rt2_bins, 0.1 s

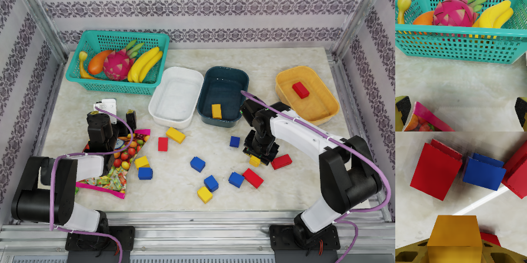R 237 -179 68, -1 0 -100, -55 -83 1, 31. L 386 290 108, 93 5 -37, 4 -100 -4, 93. Camera -167 2 953, 49 1 -87, 0 -100 -1

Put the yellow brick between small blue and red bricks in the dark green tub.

0 143 133 141 131 124 154 255 128 128 128 128 128 128 0
